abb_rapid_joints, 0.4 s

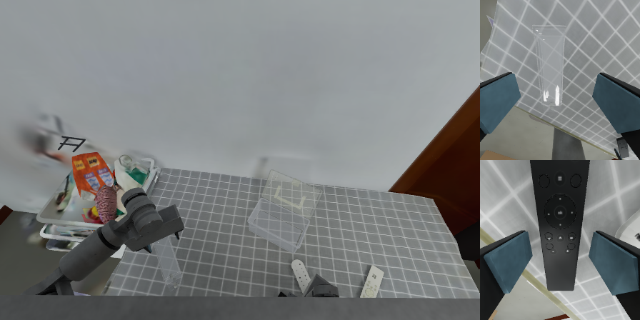R joints 112 -82 1 89 22 -82 -146, 187 -185 21, 0 0 -100, 79 -62 0, 62. L joints -101 -94 140 -98 -2 108 -79, 364 244 133, 6 4 -100, 48 -88 0, 82. Torso joints 128. Base. Camera 73 -2 851, 66 0 -75, 1 -100 0
T_ROB_R: MoveAbsJ [111.9,-81.8,1.2,89.4,22.2,-82.2,-146.3], vmax, fine, tool0;
T_ROB_R: g_MoveTo 61.9;
T_ROB_L: MoveAbsJ [-101.1,-93.9,140.2,-98.5,-1.8,107.9,-79.3], vmax, fine, tool0;
T_ROB_L: g_MoveTo 81.7;
Set_torso [127.9];
Set_base [0.0,0.0,0.0];

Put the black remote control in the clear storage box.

T_ROB_R: MoveAbsJ [113.0,-81.4,-1.3,88.4,23.2,-80.4,-145.0], vmax, fine, tool0;
T_ROB_R: g_MoveTo 29.0;
T_ROB_L: g_MoveTo 81.4;
